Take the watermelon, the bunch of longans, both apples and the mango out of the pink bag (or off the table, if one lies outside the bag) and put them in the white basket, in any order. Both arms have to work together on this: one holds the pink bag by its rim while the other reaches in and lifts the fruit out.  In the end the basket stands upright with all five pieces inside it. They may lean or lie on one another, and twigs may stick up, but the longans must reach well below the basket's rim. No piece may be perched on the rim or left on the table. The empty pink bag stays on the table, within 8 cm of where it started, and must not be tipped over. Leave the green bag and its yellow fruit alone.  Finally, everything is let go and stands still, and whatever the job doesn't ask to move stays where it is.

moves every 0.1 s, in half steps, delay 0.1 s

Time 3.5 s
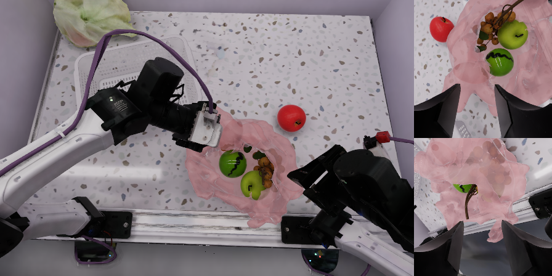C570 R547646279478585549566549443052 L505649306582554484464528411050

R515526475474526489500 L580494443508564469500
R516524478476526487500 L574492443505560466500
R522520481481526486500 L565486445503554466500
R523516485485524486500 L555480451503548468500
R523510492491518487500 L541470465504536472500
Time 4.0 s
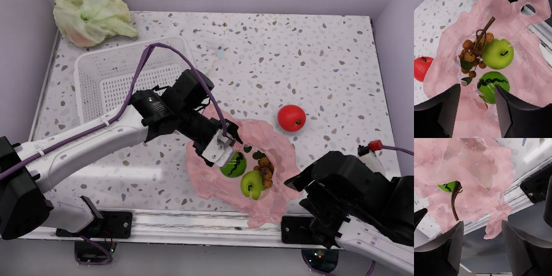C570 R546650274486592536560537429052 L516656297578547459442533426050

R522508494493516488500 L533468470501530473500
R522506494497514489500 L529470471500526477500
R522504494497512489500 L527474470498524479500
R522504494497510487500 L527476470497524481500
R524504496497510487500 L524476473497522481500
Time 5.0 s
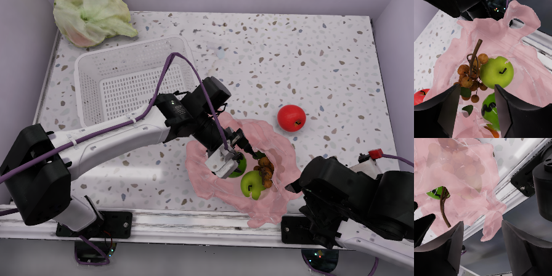C570 R547652272493595530555529421052 L522659292574539445433540438050

R521500499501502490500 L509470484495510488500
R521500499501502490500 L508470486495510488500
R518498501502502492500 L508470486494508490500
R512498501504500495500 L506472485494508490500
R508496502 L508474488496508493500
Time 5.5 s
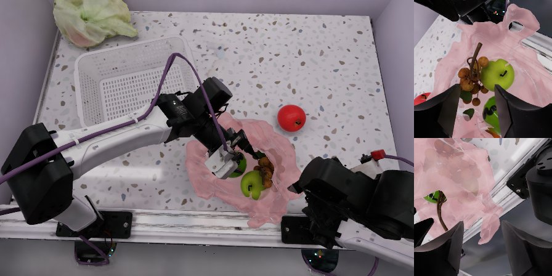C570 R549653272497595530555526421052 L523658291574538444432541439050

R501496502 L504478493498506493500
R498494501 L503486497
R496496501 L497500497
R496498499 L494508498
L494508498
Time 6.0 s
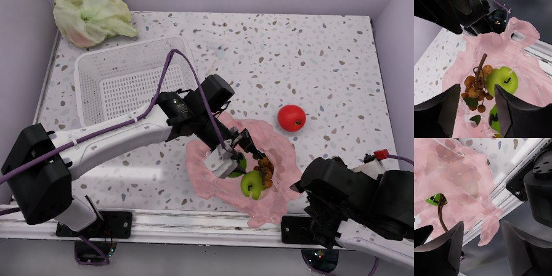C570 R550652272498595531555527421052 L524654290573534441432544441050

L496508501
L498506501
L498506501
L500506500
L500504500
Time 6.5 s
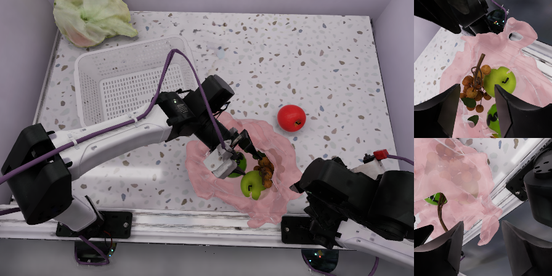C570 R550652272498595531555527421052 L524654289573534441432543441050

L499504502
L499504502
L499504502
L500504500
L499504502
L499504502
L499504502
L499504502
R499512504498502499500 L499504502
R498524508497502497500 L499504502
R499538512495502496500
R499548512493500494500
R495546509495498496500
R492540506496494499500
R493534504496494501500
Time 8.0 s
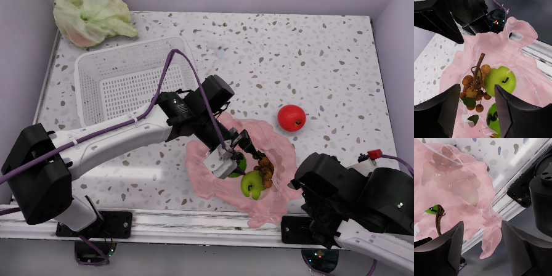C570 R550659275501595530553525419052 L524654289573534441432543441050

R493530504496496501479
R495528503496496501479
R494528500496496501485
R496528501
R496520499496498501489
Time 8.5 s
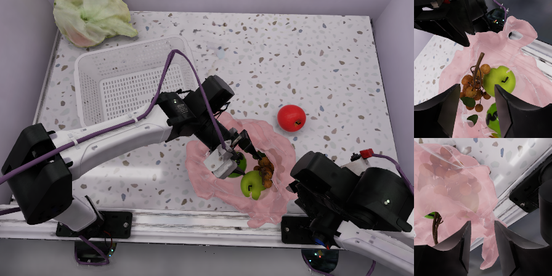C570 R549663276501595530554525420032 L524655289573534441432543441050

R498514499496498499489
R499508498496498499484
R499508496496498499491
R501508496496498499490
R501506496496498499495
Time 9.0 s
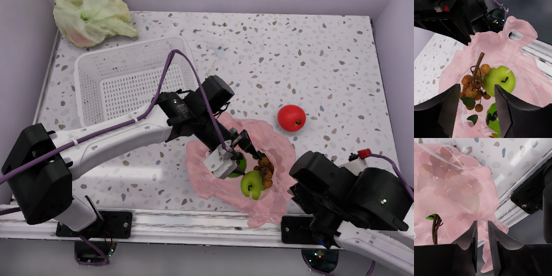C570 R549663276500595530554525420013 L524655289573534441432543441050

R501506496496498499494
R501506496
R501504496496498499494
hold
hold
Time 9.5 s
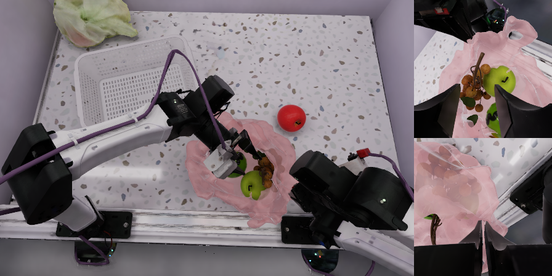C570 R549664276500596529555525420002 L524655289573534441432543441050

hold
hold
hold
hold
hold
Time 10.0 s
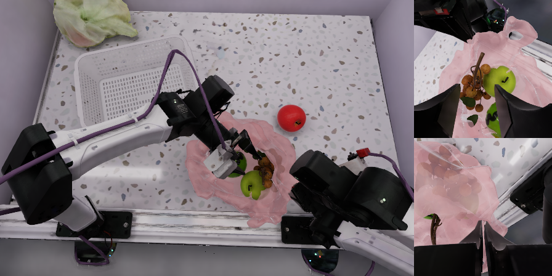C570 R549664276500596529555525420002 L524655289573534441432543441050

hold
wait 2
L517510498498504499500
L533520501498508499500
L542526499499508498500
L545520496499508496500
